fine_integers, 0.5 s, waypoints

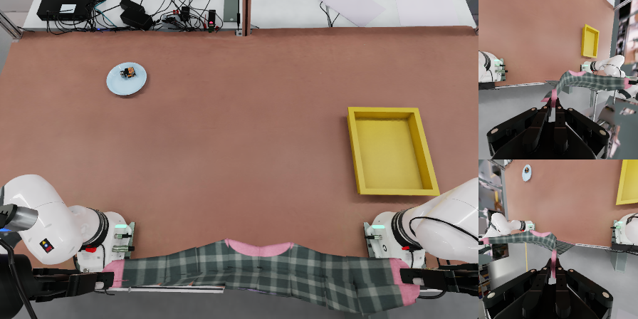R -125 -248 575, 0 50 -87, 1 -87 -50, 11. L -130 247 580, 1 -49 -87, 0 -87 49, 11. Camera -101 26 1038, 36 1 -93, 0 -100 -1
-12451,-24798,57527,-26191,-188,-75,1148,-13007,24739,57979,26240,36,102,1149

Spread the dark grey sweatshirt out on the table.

-12446,-24897,57694,-26365,-89,21,0,-12992,24555,57711,26251,101,48,37
